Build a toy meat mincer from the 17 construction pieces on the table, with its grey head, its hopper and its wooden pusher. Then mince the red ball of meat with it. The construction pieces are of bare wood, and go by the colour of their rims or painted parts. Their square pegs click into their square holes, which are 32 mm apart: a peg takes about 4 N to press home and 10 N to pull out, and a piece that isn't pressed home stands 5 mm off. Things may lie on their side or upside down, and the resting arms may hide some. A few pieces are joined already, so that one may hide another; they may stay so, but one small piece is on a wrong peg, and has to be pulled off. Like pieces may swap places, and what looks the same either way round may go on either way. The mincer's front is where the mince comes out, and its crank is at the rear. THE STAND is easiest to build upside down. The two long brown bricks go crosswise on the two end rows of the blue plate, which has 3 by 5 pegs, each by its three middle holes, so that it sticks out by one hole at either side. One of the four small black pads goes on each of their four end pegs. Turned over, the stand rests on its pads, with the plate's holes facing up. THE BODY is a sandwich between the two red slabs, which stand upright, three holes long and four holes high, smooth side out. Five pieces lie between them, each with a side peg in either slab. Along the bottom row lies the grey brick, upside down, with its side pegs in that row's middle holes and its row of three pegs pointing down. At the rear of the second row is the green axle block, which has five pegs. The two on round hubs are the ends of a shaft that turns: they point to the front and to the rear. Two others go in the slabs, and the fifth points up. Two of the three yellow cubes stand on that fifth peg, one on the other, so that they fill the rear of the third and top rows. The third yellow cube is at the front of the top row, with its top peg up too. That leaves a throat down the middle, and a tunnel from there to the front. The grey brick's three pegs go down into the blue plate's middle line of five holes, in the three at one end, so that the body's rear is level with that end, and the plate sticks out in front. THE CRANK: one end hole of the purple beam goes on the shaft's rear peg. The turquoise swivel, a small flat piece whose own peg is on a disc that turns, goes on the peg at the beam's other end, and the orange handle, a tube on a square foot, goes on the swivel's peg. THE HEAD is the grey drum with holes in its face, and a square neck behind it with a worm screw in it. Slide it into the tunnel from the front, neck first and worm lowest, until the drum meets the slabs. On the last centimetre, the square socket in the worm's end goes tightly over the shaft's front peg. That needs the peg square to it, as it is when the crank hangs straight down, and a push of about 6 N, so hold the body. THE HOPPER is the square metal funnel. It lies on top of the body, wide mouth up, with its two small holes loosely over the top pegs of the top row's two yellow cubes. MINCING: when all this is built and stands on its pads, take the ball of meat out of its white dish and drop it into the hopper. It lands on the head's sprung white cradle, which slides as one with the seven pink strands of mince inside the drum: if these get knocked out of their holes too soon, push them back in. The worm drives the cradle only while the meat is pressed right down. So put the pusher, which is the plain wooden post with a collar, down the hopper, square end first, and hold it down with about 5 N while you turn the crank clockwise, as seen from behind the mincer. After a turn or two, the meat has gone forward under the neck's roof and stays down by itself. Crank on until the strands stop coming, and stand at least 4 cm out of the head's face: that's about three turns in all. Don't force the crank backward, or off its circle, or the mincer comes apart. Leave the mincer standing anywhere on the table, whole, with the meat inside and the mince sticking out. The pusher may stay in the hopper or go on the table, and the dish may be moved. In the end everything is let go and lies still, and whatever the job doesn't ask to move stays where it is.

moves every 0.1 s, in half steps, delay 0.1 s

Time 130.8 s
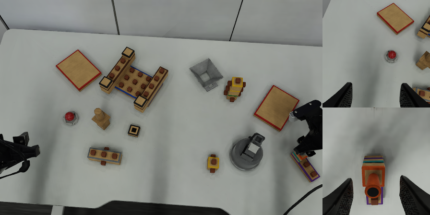C566 R602715320499600503587499549054 L418674310497575567600498507051

R444462565518482504500
R438468566518482504500
R436472566519482506500
R433478564519482506500
R431482560519482506500
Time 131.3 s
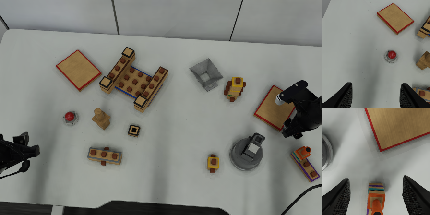C566 R592709331496599513582496558057 L418674310497575567600498507051

R427482563519482506500
R427482563519482506500
R423482559519480508500
R420482553519480508500
R420484551517482509500
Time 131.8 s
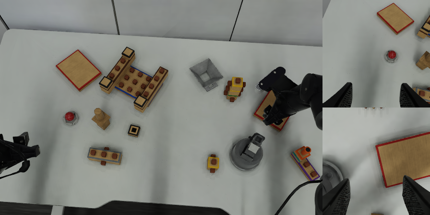C566 R577706341489597522574493567057 L418674310497575567600498507051

R416484548517482509500
R414486544515482509500
R413488540515482509500
R411490534513482509500
R408492530513482509500
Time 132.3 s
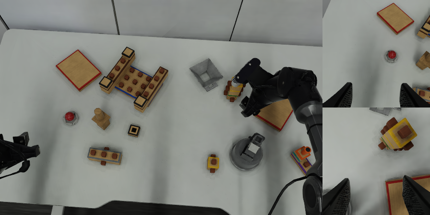C566 R559704349480594529565491575057 L418674310497575567600498507051

R408494526513482511500
R407496520511482511500
R405498516509482511500
R407500514509484509500
R406504508509484509500
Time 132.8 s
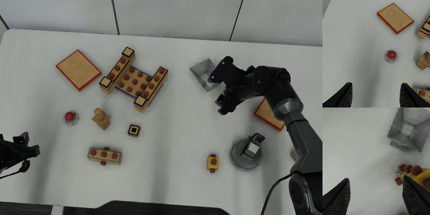C566 R541705352471591530556491582057 L418674310497575567600498507051

R406506504507484509500
R408506502507484509500
R407510498505484510500
R409512494505484510500
R411512492505484510500
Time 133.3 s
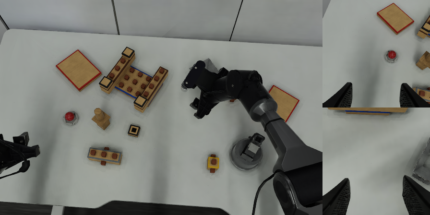C566 R525708350464589528548492587057 L418674310497575567600498507051

R413516488503484510500
R412516484503486510500
R414518482501486508500
R414520480501486508500
R415522475501486508500
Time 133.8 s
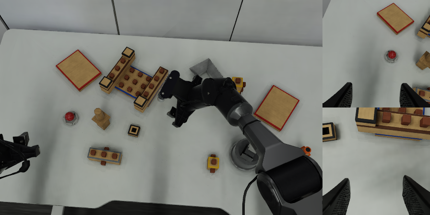C566 R506713345457588521538496592057 L418674310497575567600498507051

R417522473501486508500
R419522471501486508500
R421524469501488508500
R427522472501488506500
R446514481503492506500
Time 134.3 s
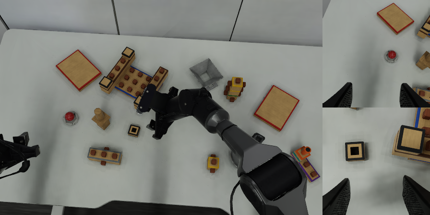C566 R491720337453587515530500595057 L418674310497575567600498507051

R459516490502494504500
R466518497502496504500
R470522499
R474520500
R476514502504498504500
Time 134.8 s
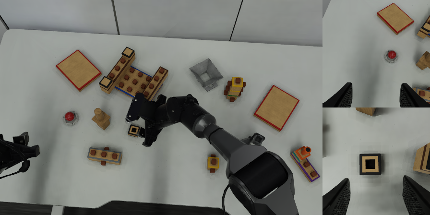C566 R486725334452587513527501596057 L418674310497575567600498507051

R478510502505498506500
R480508502504498504500
R480508502
R482510502
R484506501502498504500
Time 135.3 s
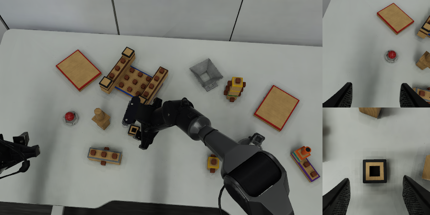C566 R483728333452587512526501597057 L418674310497575567600498507051

R486500505
R491496507
R491494507
R493494507
R493494507
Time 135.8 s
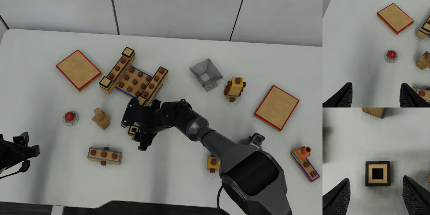C566 R482729333451586512525501597057 L418674310497575567600498507051

R495494507
R496496504
hold
hold
hold
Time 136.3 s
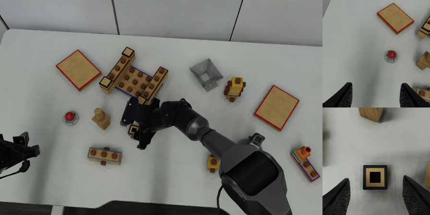C566 R481728334450585513525500597057 L418674310497575567600498507051

R496510500
R492520501
R490524501
R492516501
R494512501
R494510503
